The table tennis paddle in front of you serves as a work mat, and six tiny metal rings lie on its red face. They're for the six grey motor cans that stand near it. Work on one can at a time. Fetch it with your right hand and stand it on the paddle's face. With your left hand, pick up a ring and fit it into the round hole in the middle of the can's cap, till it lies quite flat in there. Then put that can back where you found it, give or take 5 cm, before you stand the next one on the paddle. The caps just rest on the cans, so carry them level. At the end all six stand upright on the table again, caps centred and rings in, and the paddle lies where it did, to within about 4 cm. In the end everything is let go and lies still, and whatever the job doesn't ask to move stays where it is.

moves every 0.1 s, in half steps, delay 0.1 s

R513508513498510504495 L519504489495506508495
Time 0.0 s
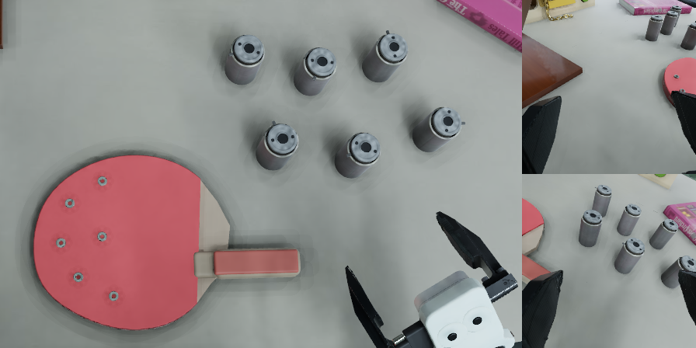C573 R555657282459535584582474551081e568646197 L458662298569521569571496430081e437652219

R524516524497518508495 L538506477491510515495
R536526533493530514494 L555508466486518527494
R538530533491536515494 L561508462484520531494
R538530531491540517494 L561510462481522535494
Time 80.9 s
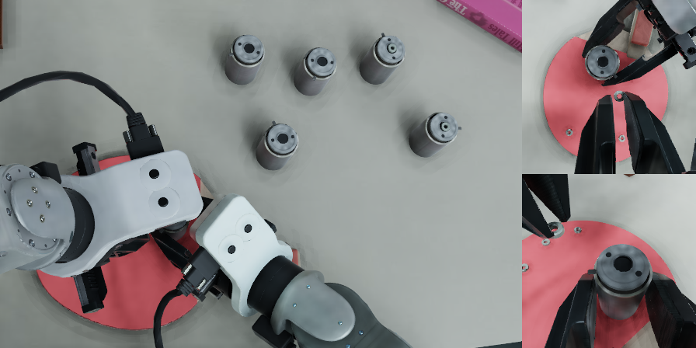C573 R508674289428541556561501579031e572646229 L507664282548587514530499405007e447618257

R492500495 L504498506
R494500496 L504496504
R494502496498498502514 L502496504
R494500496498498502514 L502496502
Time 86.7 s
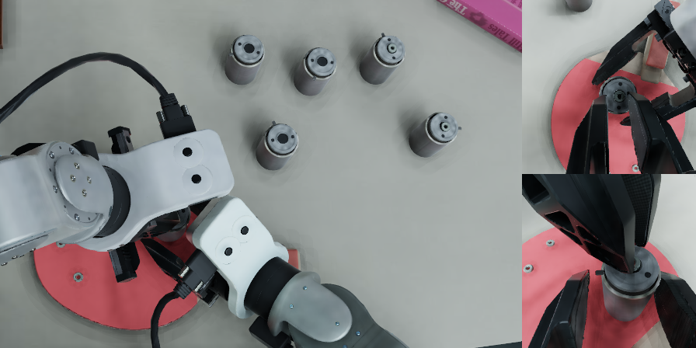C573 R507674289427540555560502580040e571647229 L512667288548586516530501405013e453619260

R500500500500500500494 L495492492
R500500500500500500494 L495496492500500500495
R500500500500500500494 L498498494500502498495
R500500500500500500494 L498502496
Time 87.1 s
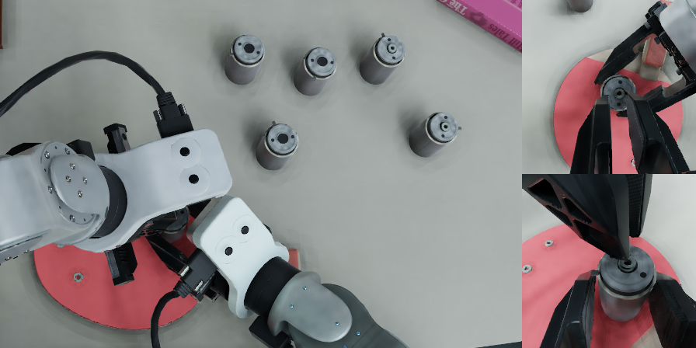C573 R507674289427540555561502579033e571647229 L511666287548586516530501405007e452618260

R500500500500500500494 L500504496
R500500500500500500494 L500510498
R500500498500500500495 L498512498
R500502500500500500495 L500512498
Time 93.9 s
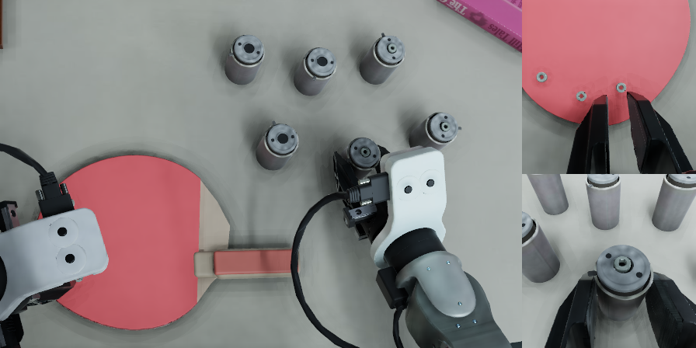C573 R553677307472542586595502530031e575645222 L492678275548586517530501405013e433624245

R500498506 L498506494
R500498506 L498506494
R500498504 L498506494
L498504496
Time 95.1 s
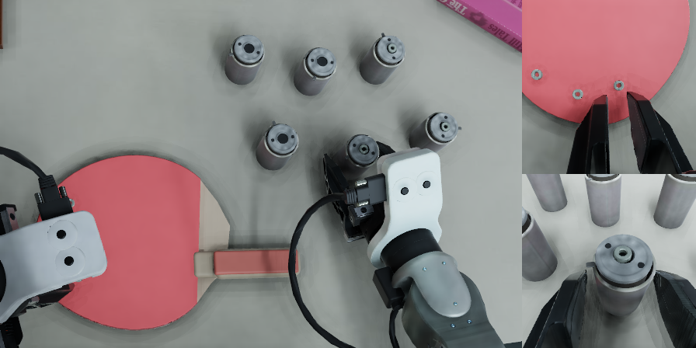C573 R553679307471542586595502530047e574645221 L491679274548586516531500405013e433624245

R512462475
R512444467504500500500
R510432469502500500500
R496434494494500500500
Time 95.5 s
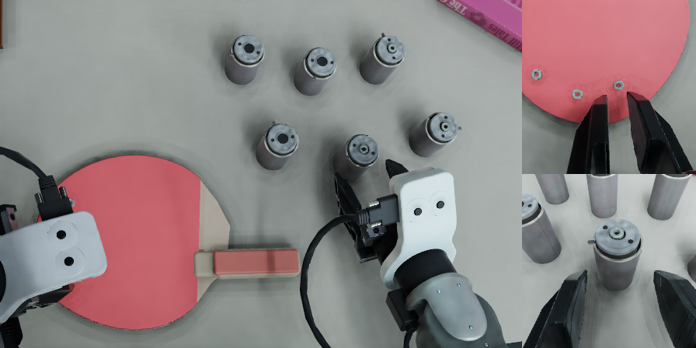C573 R555675300472545585595501531047e577641219 L491679274548586516531500405013e433624245

R484440521488500497500
R475456540478500496500
R477472542470500494500
R479492537464502493500
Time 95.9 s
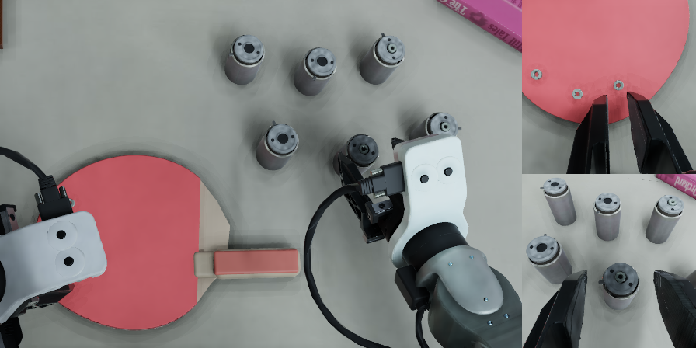C573 R551666307473553580595500532047e579636227 L491679274548586516531500405013e433624245

R487498535465504491500
R488502529465504491500
R488500529468502494500
R490502525470502494500
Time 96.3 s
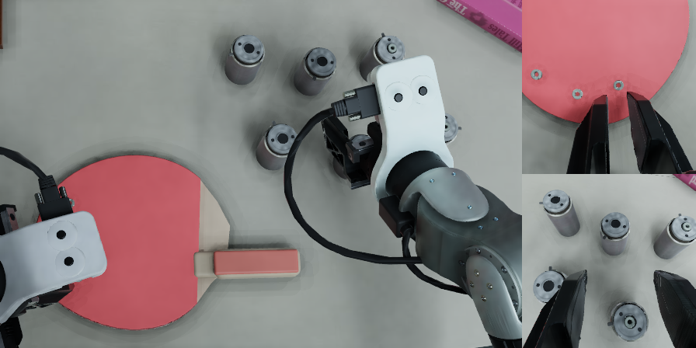C573 R547665313477569568595501532047e575632242 L491679274548586516531500405013e433624245

R494500524476502494500
R495500516484502497500
R497500516490502497500
R497494520494502498500
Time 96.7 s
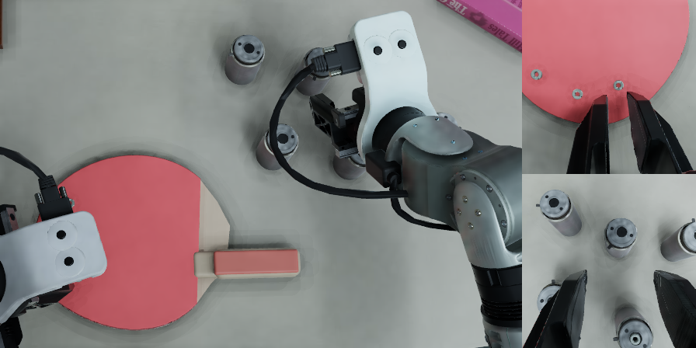C573 R546666315480578559595501531047e570628251 L491679274548586516531500405013e433624245

R496490522496502500500
R497494520496502500500
R497496518496502500500
R495494516
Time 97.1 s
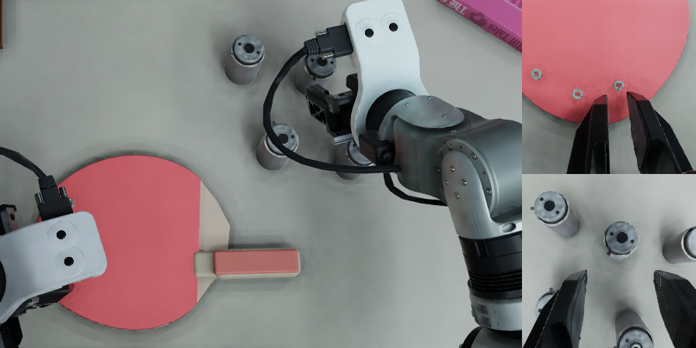C573 R545667318481581555595502531047e567627254 L491679274548586516531500405013e433624245

R499498512500502500500
R497498512500500500500
R495494512
R497488512
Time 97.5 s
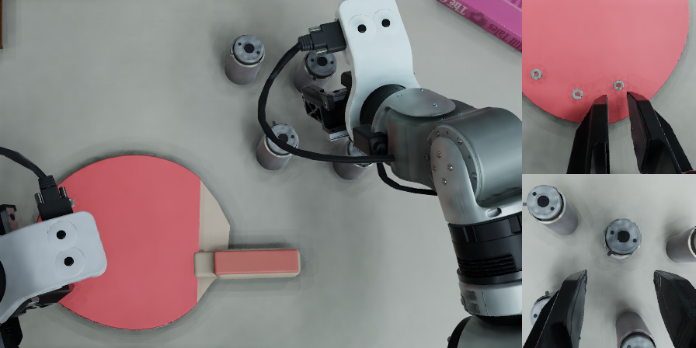C573 R545669318482584552595501531047e565627255 L491679274548586516531500405013e433624245

R497484512506500502500
R497484512508500503500
R497482512508502503500
R495482514508502503500
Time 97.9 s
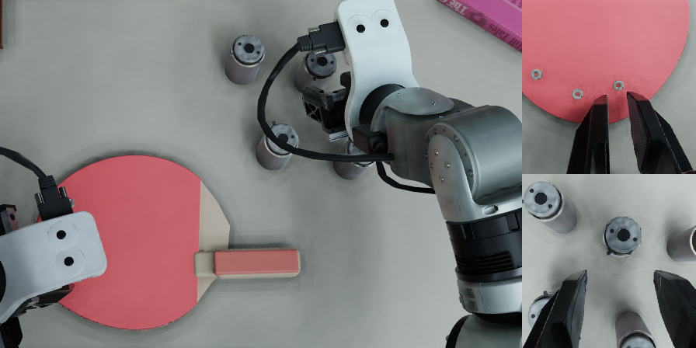C573 R545670317482584552595501531047e565627256 L491679274548586516531500405013e433624245

R495480514508500503500
R493482512506500504500
R495482512506500504500
R495482512506500502500
R495482512506500502500
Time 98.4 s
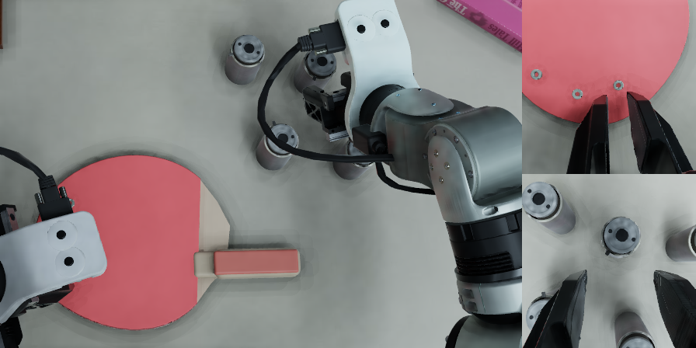C573 R546670317482584552595501530047e565627256 L491679274548586516531500405013e433624245

R495482512508500503500
R495482512508500503500
R493480512508500503500
R495480514508500505500
R495480514506500504500
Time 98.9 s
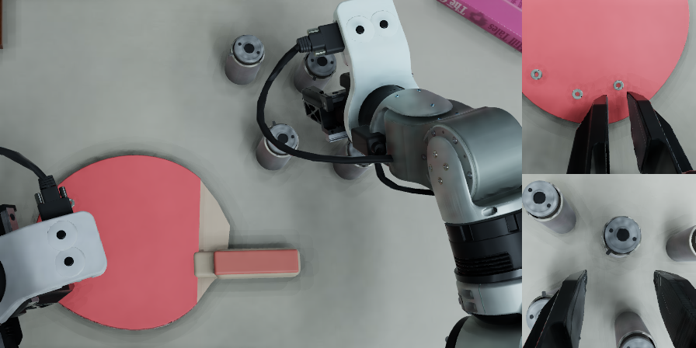C573 R546670318483584552595501530047e565627256 L491679274548586516531500405013e433624245

R495482512506500504500
R497482512506502502500
R495482512508500503500
R495482512506500502500
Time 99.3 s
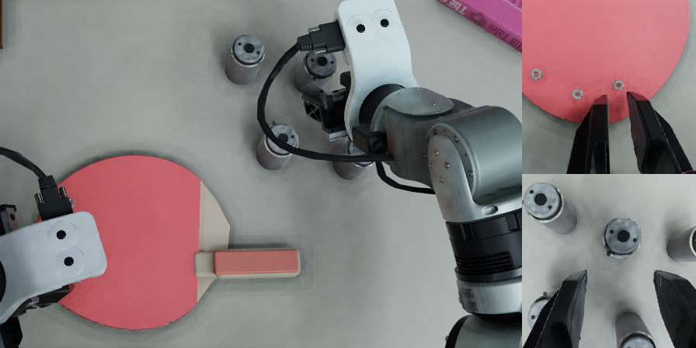C573 R546670318482584552595501530047e565627256 L491679274548586516531500405013e433624245

R495482512506500502500
R495482512506500502500
R495482512508500503500
R495482512508500503500
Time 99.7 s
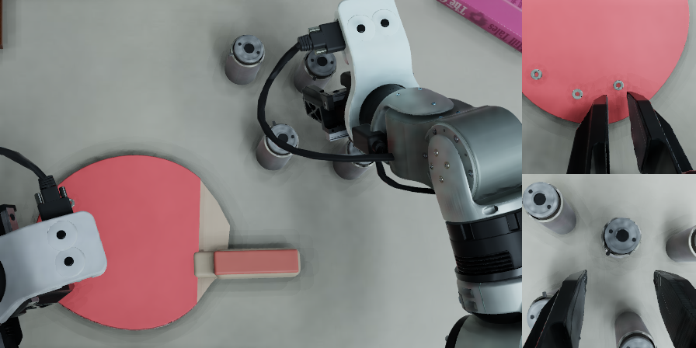C573 R546670318482584552595501530047e565627256 L491679274548586516531500405013e433624245

R492494525508500503500
R489506541506500504500
R490518549506502502500
R497524548506502500500
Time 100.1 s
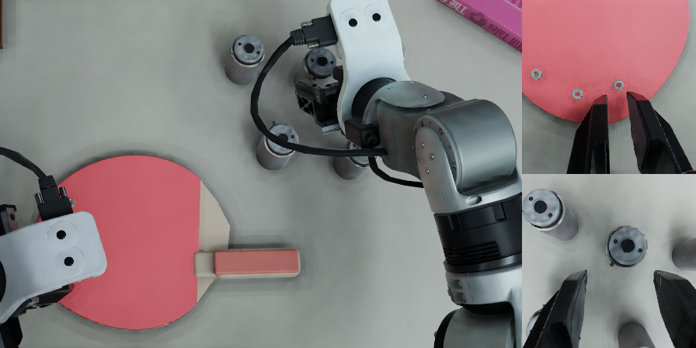C573 R543673321481584552595503531047e562627258 L491679274548586516531500405013e433624245

R497522540508502501500
R497514536508500499500
R500498528508500499494 L504502500
R498488522508500501494 L508504501
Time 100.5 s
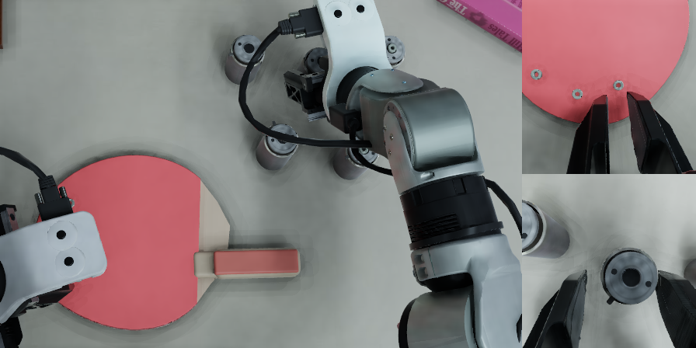C573 R543679325482584552595502530045e557628260 L491679274548586516530500405013e433624245

R499484516508500501488 L508508501
R495482516508500503488 L504510502
R495482514506498502488 L502510502
R493482514506498502488 L502508504
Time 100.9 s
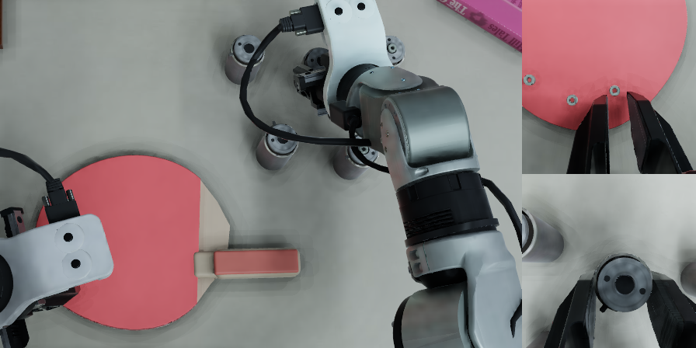C573 R544679325482584552595502530031e557627261 L493680274548586515530500405013e434625245

R493482514506498502488 L502506504
R493482514506500500494 L502504502
R493470514508500501494 L500504502
R493458514508498501494 L500504502
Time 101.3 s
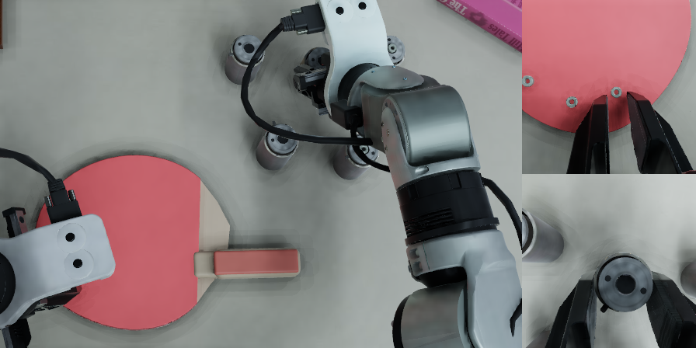C573 R544679325483584552596501530031e557627261 L493681274548586515530500405013e434625245

R489446513508498503504
R491442515508500505500
R489442515508498505500
R489448515508498505500
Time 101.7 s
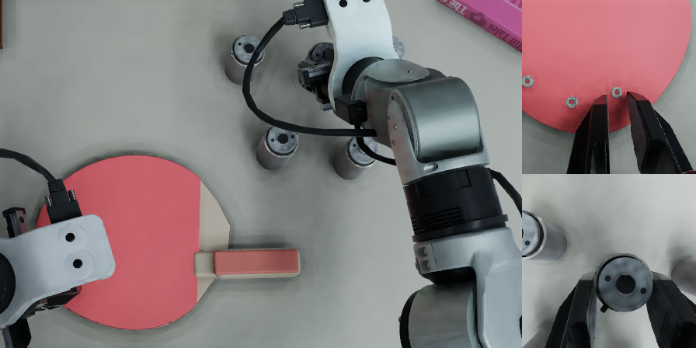C573 R544674325483584551595501530031e557625261 L493681274548586515530500405013e434626245

R491454513508498505500
R491462513508500505500
R491462515508500505500
R489462515510498505500
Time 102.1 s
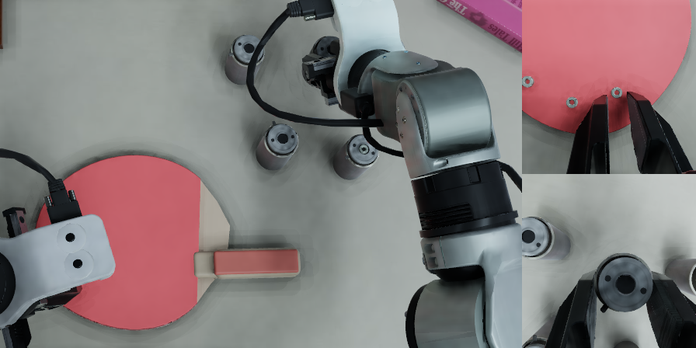C573 R544671325483584551595501530031e558624261 L493681274549586515530500405013e434626245

R491470515510498505500
R491480513508498505500
R491484515508500505500
R493486516508500505500
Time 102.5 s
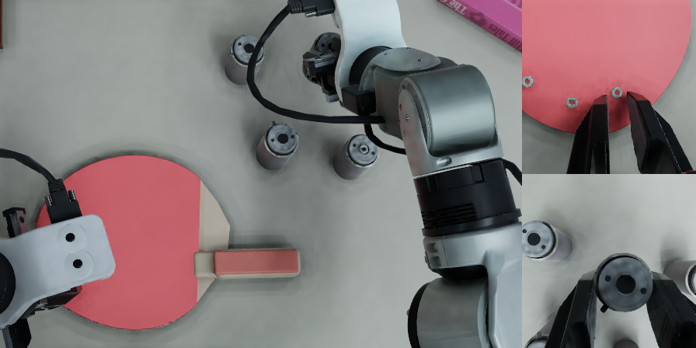C573 R544670325483584551595501530031e558623261 L493681274549586515530500405013e434626245

R491484513508500505500
R493482514508500503500
R491480513508498503500
R489478515508498505500
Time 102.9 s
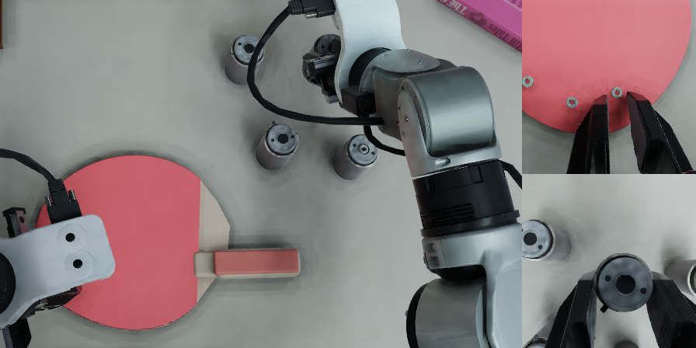C573 R544671325483584551596501529031e558623261 L493681274549586515530500405013e434626245

R489478515508498505500
R491478515508498503500
R491476515510498503500
R491476515510498503500
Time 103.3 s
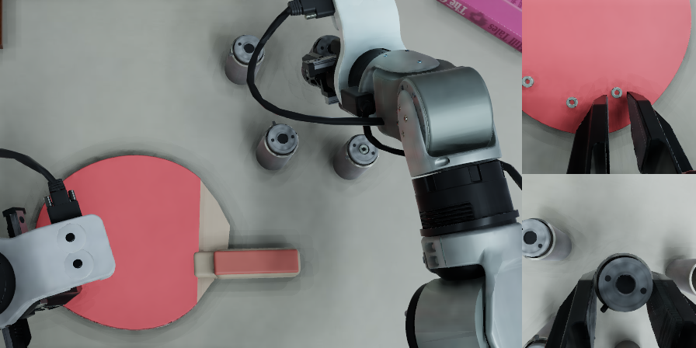C573 R544671325483584551595501530031e558623261 L493681274549586515530500405013e434626245

R491476517510498503500
R493476516510500503500
R493478516508500503500
R493476516508500505500
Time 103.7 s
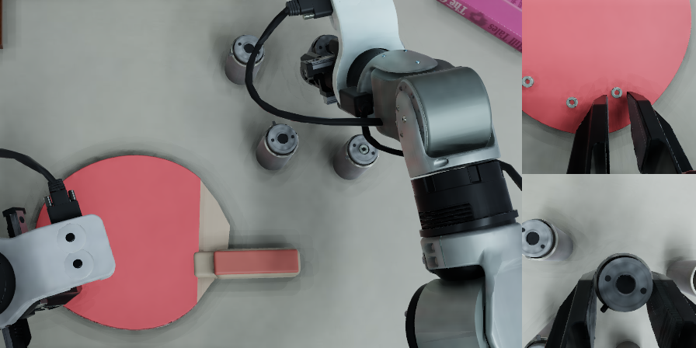C573 R544671325483584551595501530031e558624261 L493681274549586515530500405013e434626245

R493478516508500505500
R491476515508498505500
R491476515510498503500
R491476515510498503500
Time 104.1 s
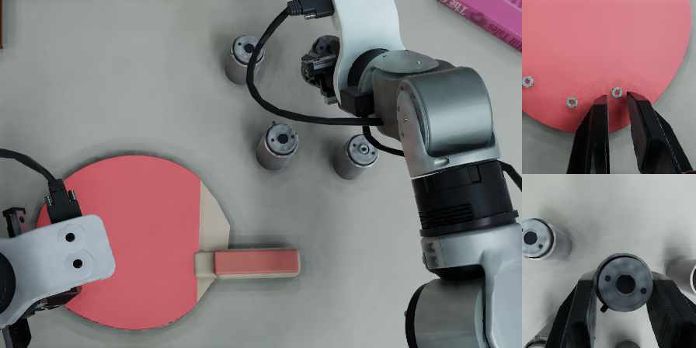C573 R544671325483584551595502530031e558623261 L493681274549586515530500405013e434626245

R491452515510498503507
R493430516508500503500
R480414499508496505500
R463414481508492505500
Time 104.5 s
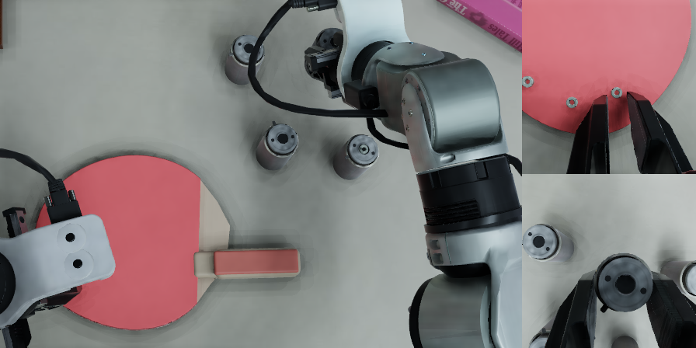C573 R544665325483584552595500530031e558622261 L493681274549586515530500405013e434626245

R465434481508492505500
R450454470508484507500
R445468460508478507500
R445470462508478507500
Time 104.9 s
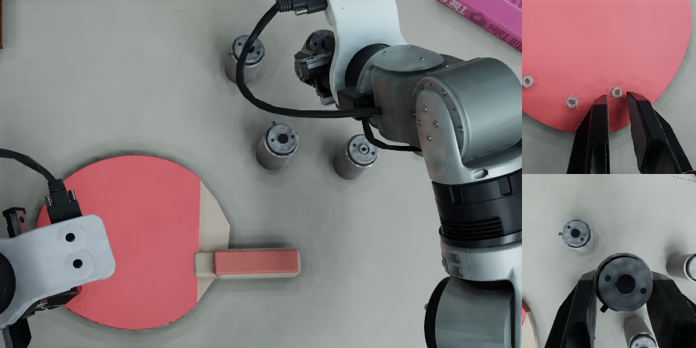C573 R538660318480585549593501537031e560622260 L493681274549586515530500405013e434626245

R443466462510472507500
R437470455508468507500e521490489
R444474464508472507500e521482489
R445478462506472506500
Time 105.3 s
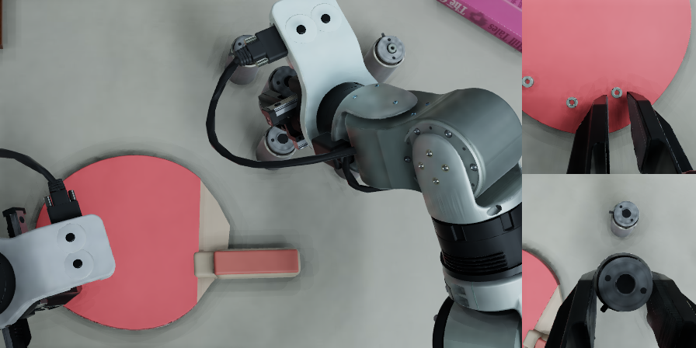C573 R531658310473584547586499551031e563624258 L493681274549586515530500405013e434626245

R431480455505464508500
R432478447505460508500
R438480443504462506500
R440480445504466506500e508480497
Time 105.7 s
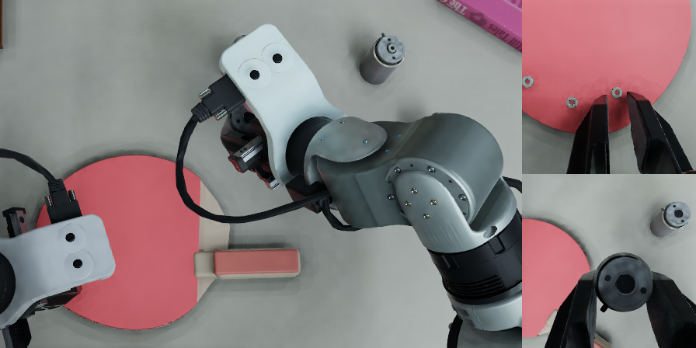C573 R521658301462583540573501568031e565623257 L493681274549586515530500405013e434626245

R442480450504468506500e508476499
R443488454504472506500
R441494456501474508500
R452504464503478508500
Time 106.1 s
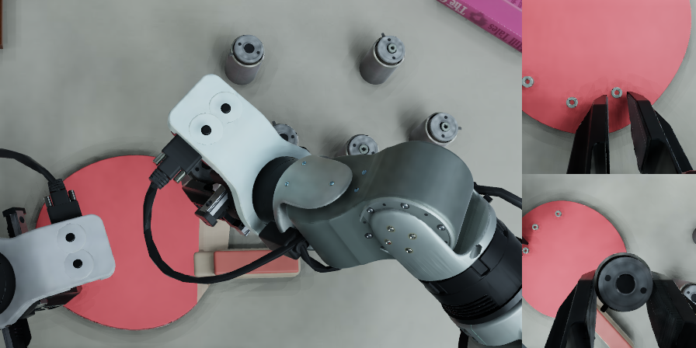C573 R513658292456584533560500580031e565622257 L493681274549586515530500405013e434626245

R462516473503482508500
R473524488504486506500e502510496
R480524501506490506500e504506496
R487526507506496504500
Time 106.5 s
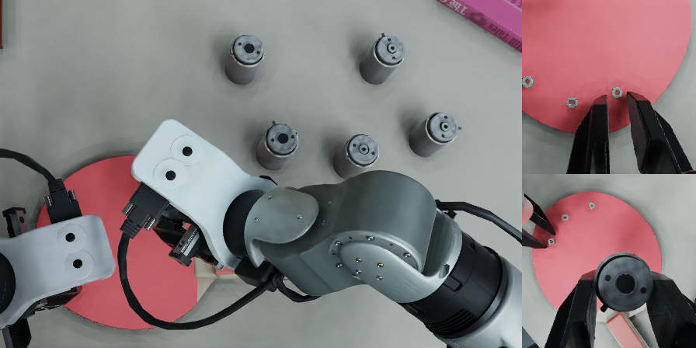C573 R509664287452584526552503586031e565625256 L493681274549586515530500405013e434626245

R489522509508500507500
R491530511506504506500
R489538511506506506500
R487524513508504507500 L500502502500500500495
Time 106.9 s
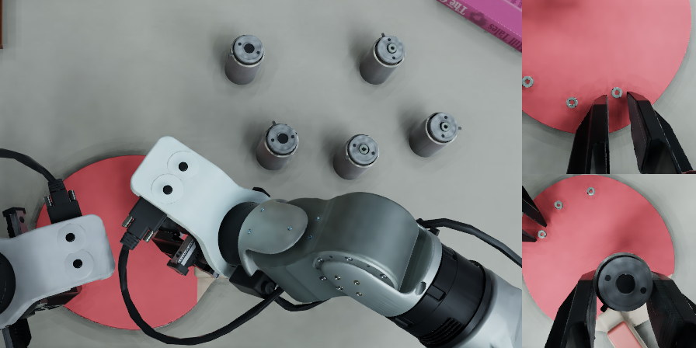C573 R509673286452584527552503585031e566628255 L493681274549586515530500405013e434626245

R489504515508502505500 L500502500500500500495
R491488515508502505500 L500502498500500500495
R491486511506502506500 L500502498500500500495
R491484513506502506514 L500502496500502500495
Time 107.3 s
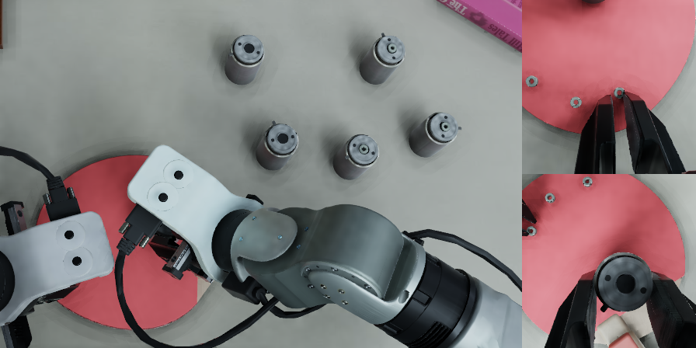C573 R509675286452584528553502585031e565630254 L493681275548586516531501405007e434626245

R489484511504502506514 L500502496500502500495
R493484512506500504509 L500502496500502500507
R491484511504500504500 L500502496
R493484512504500504500 L500502496
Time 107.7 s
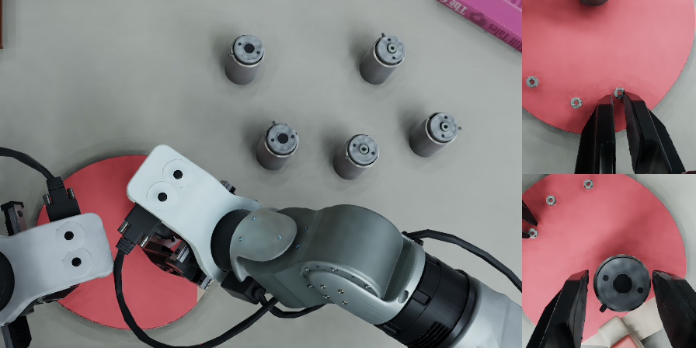C573 R508675286452583528553502585044e565631254 L493681275549586516530501405007e434626245

R493484512504502504500 L500502496
R493486512513502519500 L502486498
R491488513522502532500 L502470498
R489482515531500542500 L508450503
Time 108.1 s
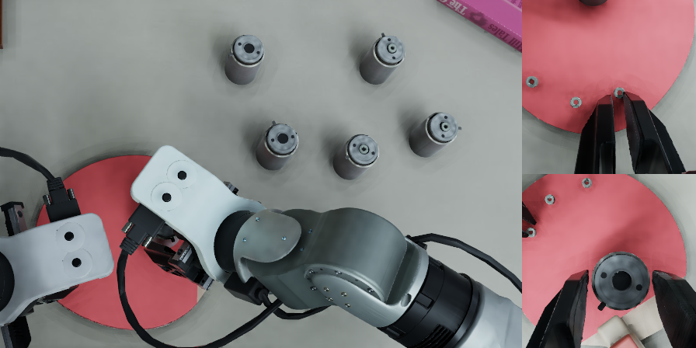C573 R509677286448580530554504584044e568632250 L493680274548586515529501404007e434624246

R480470521537498547500 L515438509
R480466523537498547500 L525442512
R482466523537498547500 L533450514
R486468521535500543500 L535458519
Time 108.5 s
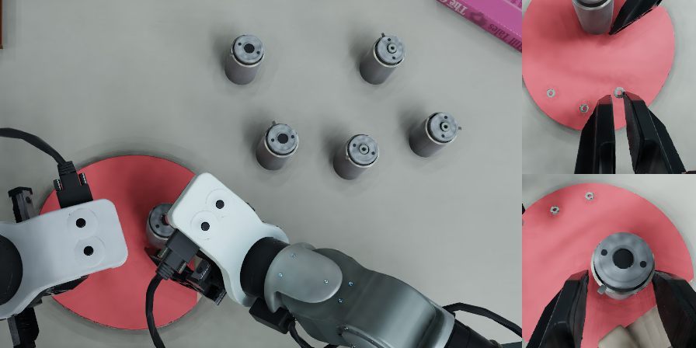C573 R507676286430559540553505584044e574637240 L497671276549586515528501404007e436621249

R492472522535502539500 L530464522
R493472520526500526500 L531468520
R493474516517498513500 L527470520
R497478512510498507500 L517478515
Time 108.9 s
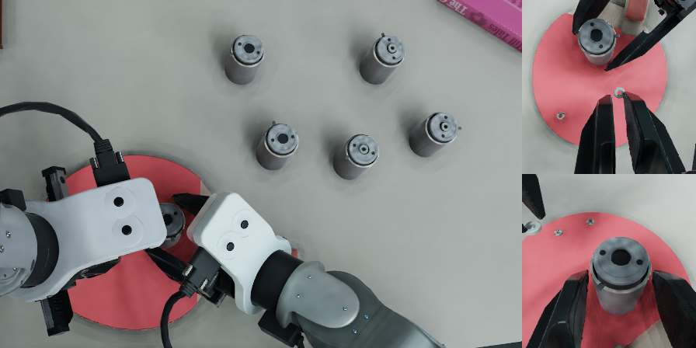C573 R507675288423543547553503584044e574640234 L502666279548586515528501404007e441619254

R497482510506500504500 L515480513
R497482510506500504500 L517480513
R497484508 L517480513
R497484508506500504500 L515484513
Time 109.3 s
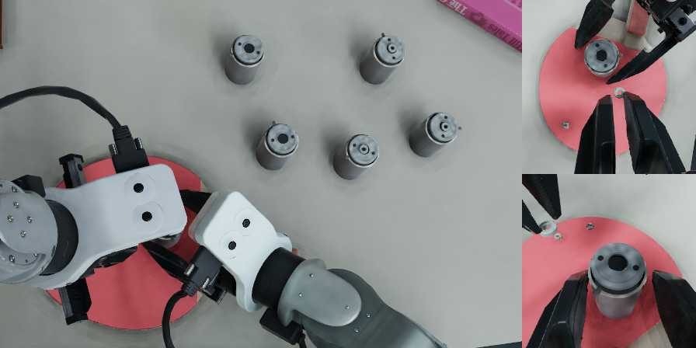C573 R507675288423542547553503585044e574640234 L505664280548586515529500404007e444618256

R497484508 L513486513
R497484508 L513488513
R497486508 L509494511
R497486508 L509498511
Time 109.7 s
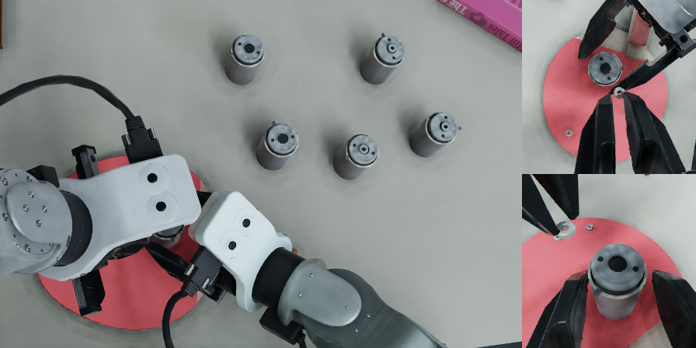C573 R506674288422541547553502585044e574640234 L507664281548586515529500404007e446618257

R498488506 L507498511
R498490506 L505498508
R498490504 L503496508
R498490504 L504494506
